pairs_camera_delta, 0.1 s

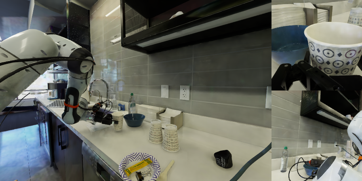R -121 213 781, 99 17 2, 1 9 -100, 75. Camera 346, 0 -100 -8

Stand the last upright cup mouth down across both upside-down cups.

position x=-2 y=-34 z=-4 rotation rx=-0.6 ry=-0.3 rz=+0.0
